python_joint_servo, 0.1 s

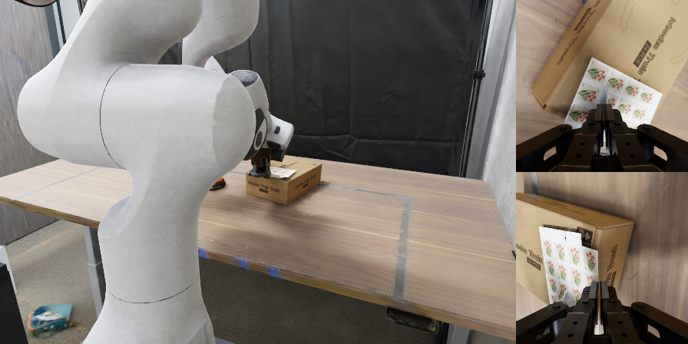R joints 6 22 3 -147 6 206 48, 561 -169 96, 59 7 -81, -81 3 -59, 2. L joints -15 37 -16 -106 -35 163 -64, 617 -129 104, 19 -47 -86, 36 -78 51, 2. Camera -298 -520 427, 86 38 -34, 40 -92 0
right.servo_j([0.109, 0.392, 0.058, -2.573, 0.104, 3.597, 0.844])
right.gripper.move(0.002)
left.servo_j([-0.266, 0.640, -0.287, -1.856, -0.614, 2.838, -1.116])
left.gripper.move(0.002)

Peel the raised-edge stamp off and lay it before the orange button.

right.servo_j([0.109, 0.391, 0.059, -2.575, 0.103, 3.601, 0.846])
right.gripper.move(0.000)
left.servo_j([-0.279, 0.662, -0.280, -1.838, -0.608, 2.865, -1.120])
left.gripper.move(0.000)
